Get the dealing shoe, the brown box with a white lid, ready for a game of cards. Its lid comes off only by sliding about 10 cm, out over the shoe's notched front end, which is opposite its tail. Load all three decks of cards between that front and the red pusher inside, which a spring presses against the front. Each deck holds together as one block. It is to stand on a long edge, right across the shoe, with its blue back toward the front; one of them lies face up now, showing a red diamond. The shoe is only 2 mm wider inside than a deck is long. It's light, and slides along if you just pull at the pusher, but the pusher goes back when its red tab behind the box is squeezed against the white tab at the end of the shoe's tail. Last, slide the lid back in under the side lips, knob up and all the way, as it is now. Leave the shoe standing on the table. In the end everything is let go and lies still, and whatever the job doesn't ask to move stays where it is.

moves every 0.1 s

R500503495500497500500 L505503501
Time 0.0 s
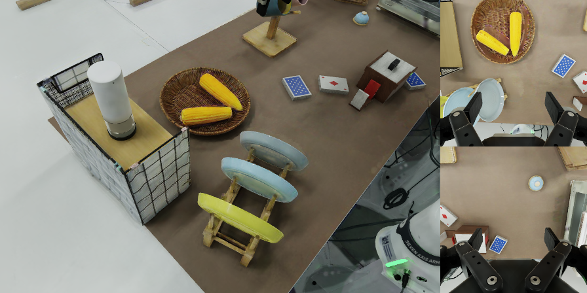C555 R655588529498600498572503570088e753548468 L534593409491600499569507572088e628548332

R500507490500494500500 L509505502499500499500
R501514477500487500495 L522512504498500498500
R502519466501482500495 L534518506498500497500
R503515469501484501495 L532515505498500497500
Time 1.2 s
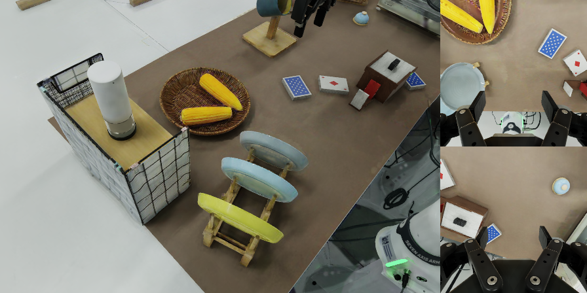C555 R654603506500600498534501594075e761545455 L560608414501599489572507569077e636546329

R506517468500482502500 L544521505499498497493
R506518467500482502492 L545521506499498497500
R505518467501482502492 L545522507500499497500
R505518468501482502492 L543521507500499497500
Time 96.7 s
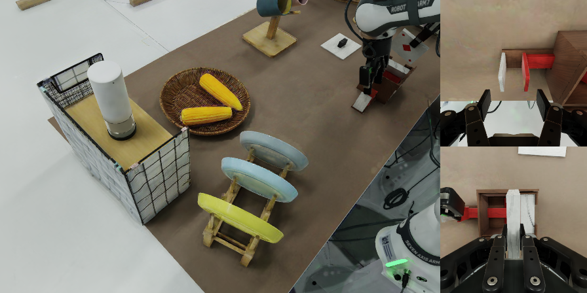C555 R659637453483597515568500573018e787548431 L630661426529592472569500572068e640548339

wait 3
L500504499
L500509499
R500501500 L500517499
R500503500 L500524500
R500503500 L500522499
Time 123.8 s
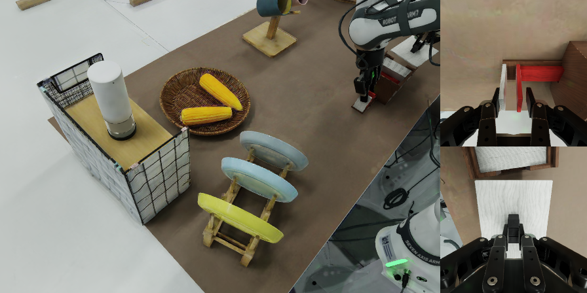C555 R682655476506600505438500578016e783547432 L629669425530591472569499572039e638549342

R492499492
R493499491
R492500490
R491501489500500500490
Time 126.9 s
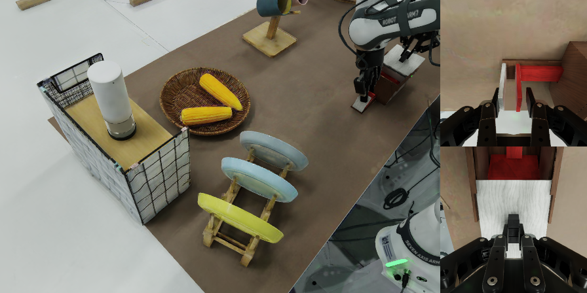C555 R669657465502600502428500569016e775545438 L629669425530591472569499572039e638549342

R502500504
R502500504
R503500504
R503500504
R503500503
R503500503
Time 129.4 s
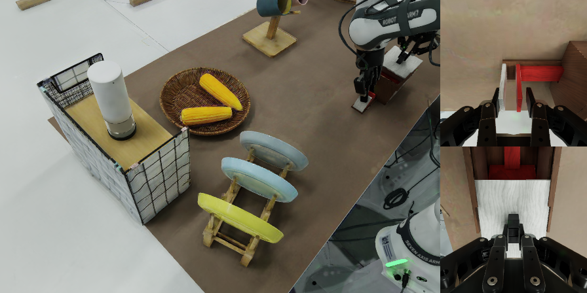C555 R665657462502600504429498570016e772545439 L629669425530591472569499572039e638549342

R474501473497499500490
R477500476497499500490
R478500477496499500490
R480500478496499500490
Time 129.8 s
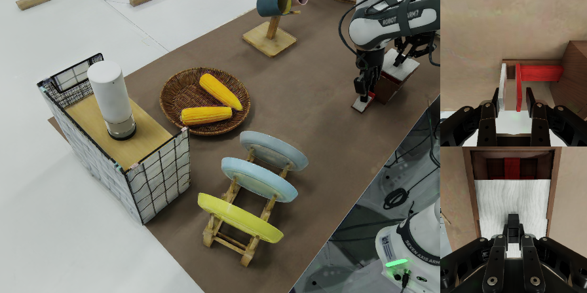C555 R661657459501600504429498570016e770545440 L629669425530591472569499572039e638549342

R480500478497499500490
R482500480497499500490
R482499480497499500490
R482499479497499500490
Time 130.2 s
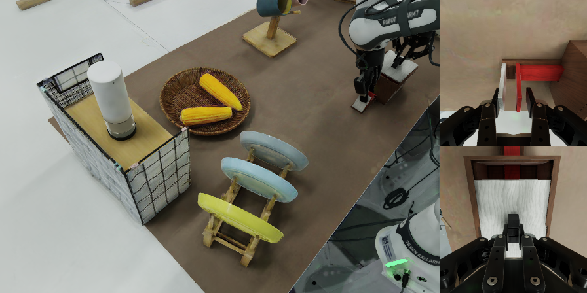C555 R659657457501600504429498570016e768545441 L629669425530591472569499572039e638549342

R484499481497499500490
R484499481497499500490
R485499482497499500490
R486499483
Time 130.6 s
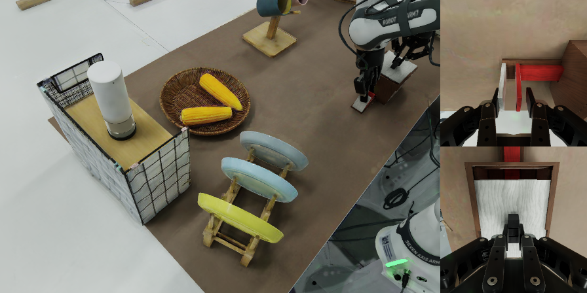C555 R658657456501600504429498570016e767545442 L629669425530591472569499572039e638549342

R486499483497499500490
R487499484497499500490
R488499485497499500490
R488499485497499500490
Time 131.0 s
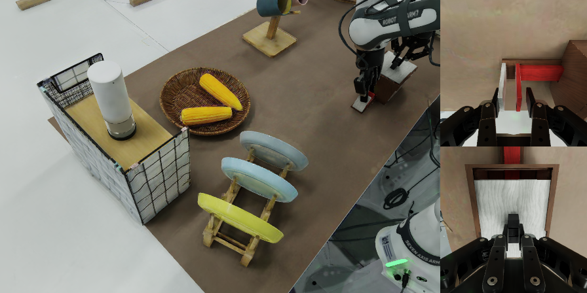C555 R658657455501600504429498570016e766545442 L629669425530591472569499572039e638549342

R488499485497499500490
R490500487
R494500491
R498500495
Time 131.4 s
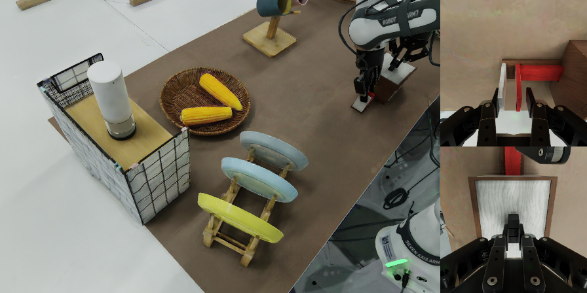C555 R655657453501600502428499570016e765545444 L629669425530591472569499572039e638549342

R498500496
R498500496
R498500496
R499500496
R499500496
R499500496
R499500496
R499500496
R499500496
R499500496499500500529
R499500496499500500529
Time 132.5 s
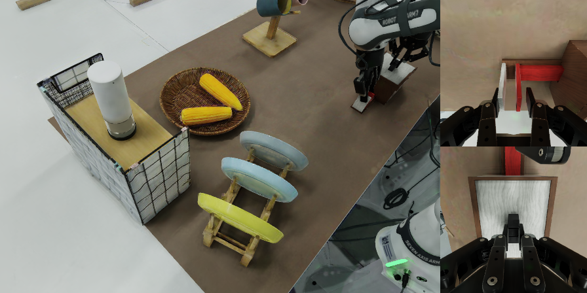C555 R655657453501600502428499569021e764545444 L629669425530591472569499572039e638549342

R499500496499500500529
R500500497499500500520
R503494500500501500507 L499500500500500500516
R504488502 L499500499500500500516
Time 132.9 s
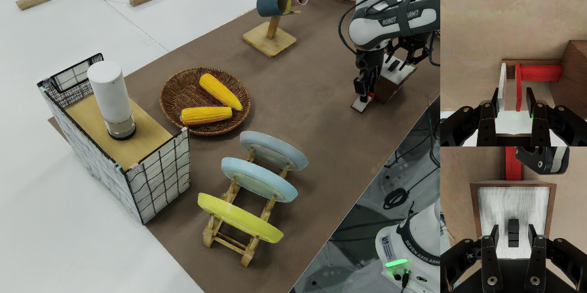C555 R653657451501600501428500569045e764545444 L629669425530591472569499572047e638549342

R506474503 L499495499500500500515
R509463504 L498491498
R518452512 L498481497
R525445519 L498473495
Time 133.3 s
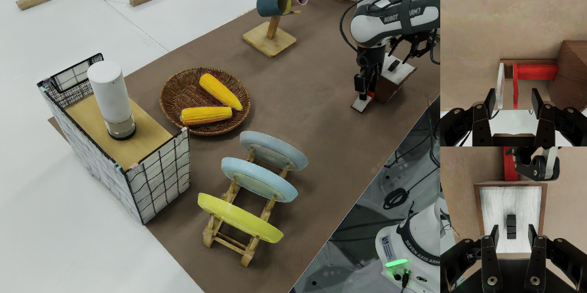C555 R653648452501600501429500570045e766545443 L629667426529592474569499572055e639549341

R527453519 L496463491
R526463516 L495460488
R522477510 L493467488
R518487505499497499500 L490473485497498500500
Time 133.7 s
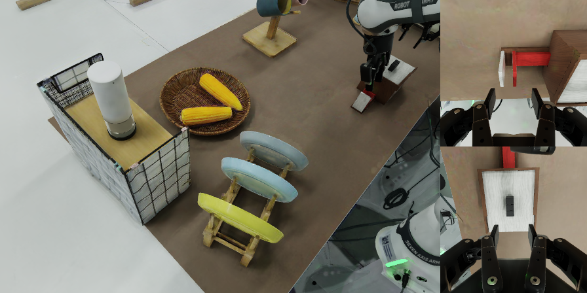C555 R657638456500600502430499571045e772545439 L629657426529592474570498571055e640548336

R514494503499497499500 L489479484497498500500
R513496502499497499500 L488482483496498500500
R512497502499497499500 L488485484497499500500
R512497502 L489487485497499500500
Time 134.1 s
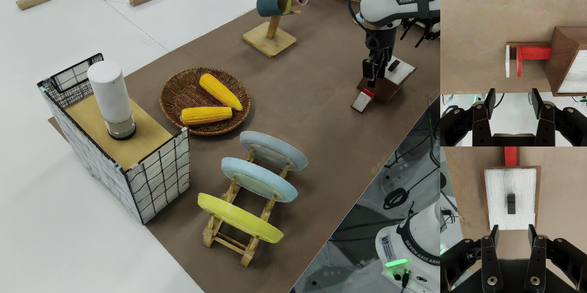C555 R658638457501600502429500570045e773545439 L627651424530592475569498572055e641547333

R510497502 L489488486497500500500
R508498502 L489489486497500500500
R506499501 L489490487497500500500
R504500500 L489490486497500501500
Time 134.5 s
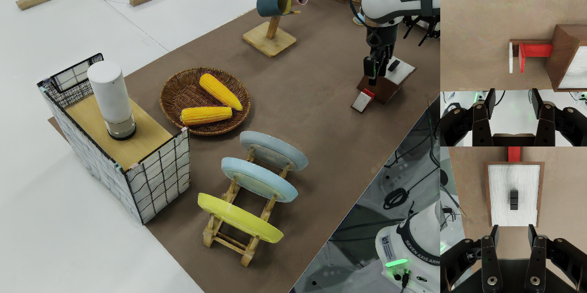C555 R660637457501600501428500569045e775545438 L626649423530592475568497573055e642546332

L489492487497501501500
L490494488497501501500
L491496489497501501500
R498501501 L491498489497501500500
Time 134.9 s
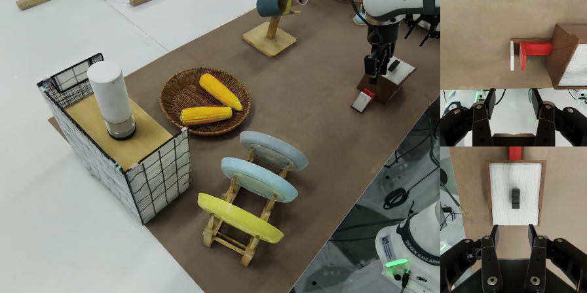C555 R661637457501600502428500569045e776545437 L626647422530592475568497573055e642546331

R498501500 L491499489496501500500
R498501500 L491499489496501500500
R498501500 L492499492
R498501500 L495500496
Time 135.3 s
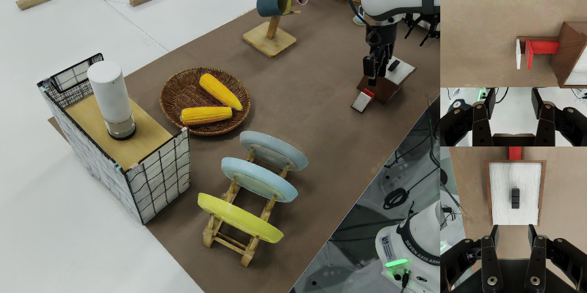C555 R661637457501600502428500569045e776545437 L624647420530591472569499573055e642546331

R498501500 L498500499
R498501500 L499501500
R498501500
R498501500
R498501500
R498500500
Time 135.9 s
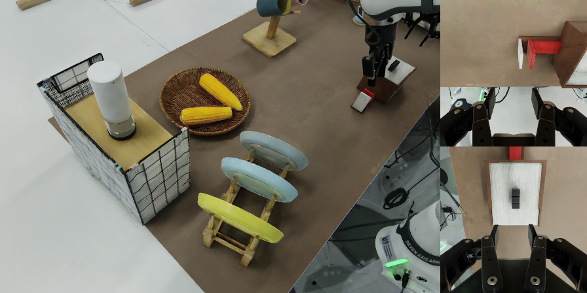C555 R661637457502600502428500569045e776545437 L624647419530591472569500572055e642546331

R498500500
R497499500
R497499500
R497499500
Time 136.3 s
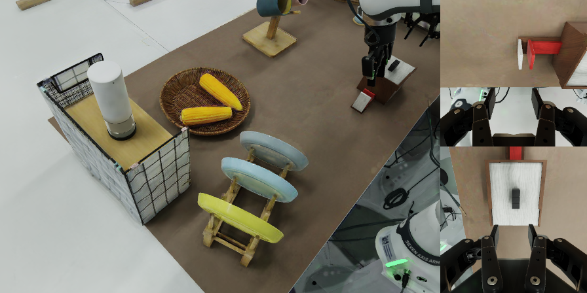C555 R661637457502600502428500569045e775545437 L624647419530591472569500572055e641546331

R498499500
R498499500
hold
hold
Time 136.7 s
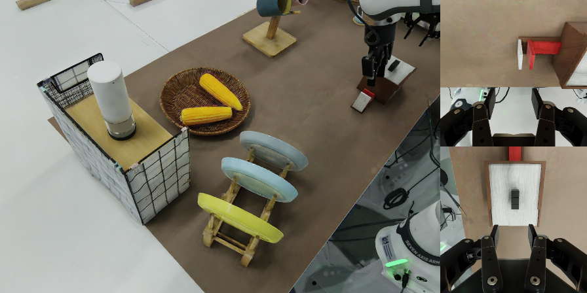C555 R660637457501600502428500569045e775545438 L624647420530591472569500572055e641546331

hold
hold
hold
hold
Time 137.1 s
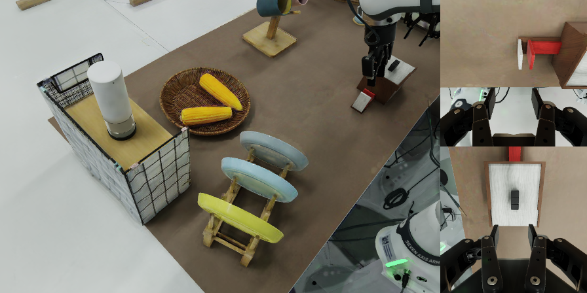C555 R660637457501600501428500569045e775545438 L624647420530591472569500572055e641546331

hold
hold
hold
hold
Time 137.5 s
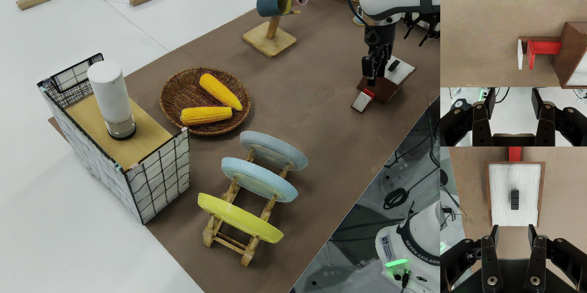C555 R660637457501600501428500569045e775545438 L624647420530591472569500572055e641546331

done
